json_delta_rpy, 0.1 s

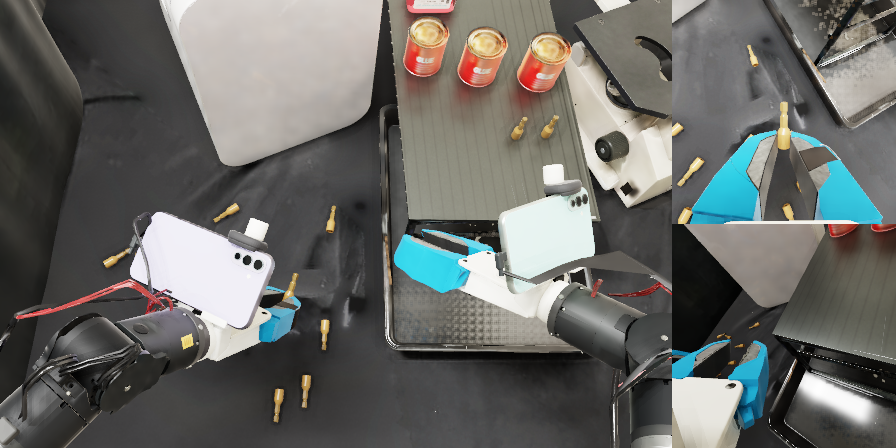R 318 -128 203, 59 60 -54, 36 -80 -49, 26. L 260 34 142, 40 -43 -81, -48 -85 21, 11. Camera 47 -20 886, 40 -1 -92, 1 -100 2

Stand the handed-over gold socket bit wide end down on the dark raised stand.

{"right": {"position": {"x": -4.5, "y": 7.5, "z": -1.5}, "rotation": {"roll": 0.9, "pitch": 0.6, "yaw": 1.0}}, "left": {"position": {"x": 1.3, "y": -5.7, "z": 0.7}, "rotation": {"roll": 0.4, "pitch": -2.3, "yaw": -2.0}, "grip": 0.00}}
